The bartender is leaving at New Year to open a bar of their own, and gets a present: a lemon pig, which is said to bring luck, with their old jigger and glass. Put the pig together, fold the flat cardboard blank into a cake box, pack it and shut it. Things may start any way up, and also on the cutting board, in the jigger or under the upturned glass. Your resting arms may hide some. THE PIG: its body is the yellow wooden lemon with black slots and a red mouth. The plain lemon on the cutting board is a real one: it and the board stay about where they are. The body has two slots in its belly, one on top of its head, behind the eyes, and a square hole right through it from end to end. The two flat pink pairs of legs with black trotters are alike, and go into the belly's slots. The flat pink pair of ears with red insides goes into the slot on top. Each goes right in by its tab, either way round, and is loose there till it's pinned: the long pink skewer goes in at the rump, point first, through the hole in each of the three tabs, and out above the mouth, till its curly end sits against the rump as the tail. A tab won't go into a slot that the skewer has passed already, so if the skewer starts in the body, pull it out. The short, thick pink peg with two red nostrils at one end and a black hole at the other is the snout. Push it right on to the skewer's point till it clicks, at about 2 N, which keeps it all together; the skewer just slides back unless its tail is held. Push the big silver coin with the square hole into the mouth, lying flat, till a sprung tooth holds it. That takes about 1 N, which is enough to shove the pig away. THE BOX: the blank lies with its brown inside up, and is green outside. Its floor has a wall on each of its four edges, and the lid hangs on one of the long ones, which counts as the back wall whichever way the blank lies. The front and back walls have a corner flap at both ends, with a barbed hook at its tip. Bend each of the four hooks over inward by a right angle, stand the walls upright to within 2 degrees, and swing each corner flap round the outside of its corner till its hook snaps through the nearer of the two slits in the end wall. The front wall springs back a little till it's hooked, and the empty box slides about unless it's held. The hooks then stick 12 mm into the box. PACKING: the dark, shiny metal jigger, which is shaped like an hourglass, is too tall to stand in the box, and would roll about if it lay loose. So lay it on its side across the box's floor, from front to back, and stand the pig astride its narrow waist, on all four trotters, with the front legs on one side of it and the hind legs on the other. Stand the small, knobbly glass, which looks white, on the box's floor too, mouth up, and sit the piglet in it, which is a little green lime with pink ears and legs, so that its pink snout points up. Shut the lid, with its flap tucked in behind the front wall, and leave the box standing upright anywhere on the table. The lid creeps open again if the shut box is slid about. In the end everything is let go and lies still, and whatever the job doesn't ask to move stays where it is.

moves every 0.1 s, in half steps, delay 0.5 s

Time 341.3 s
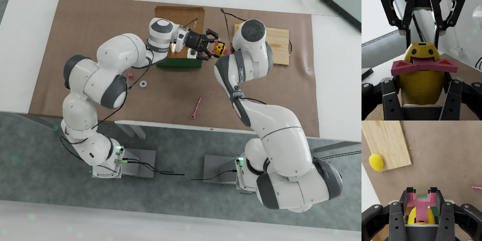C575 R563726386511593534463536414049e581666246 L550728392592500460463534414059e430674329

R475500515
R475500515
R479500513
R483500510
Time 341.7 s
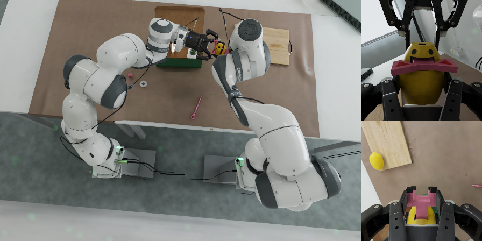C575 R561726386511593534463536414049e580666247 L550728392592500460463534414059e430674329

R488500511
R489500509
R492500509
R495500507
